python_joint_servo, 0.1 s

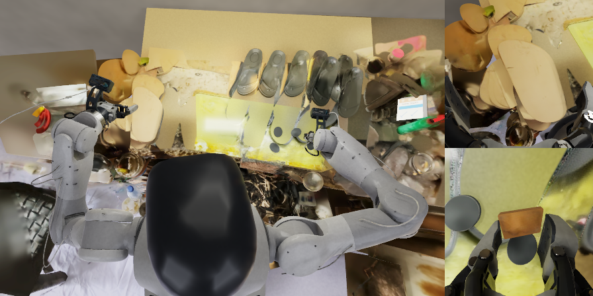R joints 34 -20 -65 -102 21 28 29, 442 -421 17, 41 -5 -91, -11 -99 1, 44. L joints 91 -50 -109 -126 36 -4 -74, 455 337 259, 79 -22 -57, -29 -96 -4, 126. Camera 20 -45 1132, 30 1 -95, 5 -100 0
right.servo_j([0.587, -0.342, -1.135, -1.781, 0.366, 0.483, 0.514])
right.gripper.move(0.044)
left.servo_j([1.583, -0.876, -1.910, -2.205, 0.620, -0.078, -1.287])
left.gripper.move(0.126)

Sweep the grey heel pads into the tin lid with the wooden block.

right.servo_j([0.594, -0.333, -1.137, -1.788, 0.369, 0.487, 0.513])
right.gripper.move(0.028)
